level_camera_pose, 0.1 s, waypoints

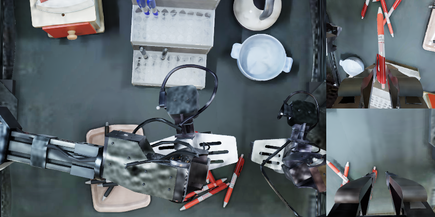R 248 728 -76, -5 99 10, 98 7 -16, 16. L 73 626 -51, 23 96 16, -96 25 -11, 11. Camera 852, 1 100 2, 100 -1 0
R562682231495599510598507484016 L518657237523596516404525489011

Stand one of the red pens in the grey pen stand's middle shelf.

R563686228495600497596504474016 L515648252528592529404529502000
